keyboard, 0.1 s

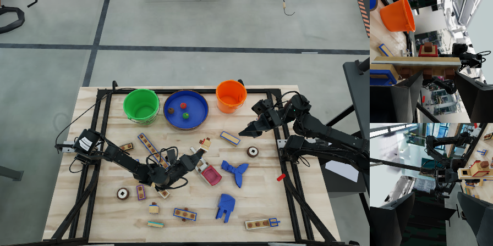R 201 712 302, -92 -3 -38, -10 98 16, 64. L 47 818 254, 80 -2 60, 11 -98 -17, 45. Camera 1021, -1 90 43, 100 2 0

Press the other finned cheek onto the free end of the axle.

R> a7 f4 s7 k3 q2 l3 L> x16
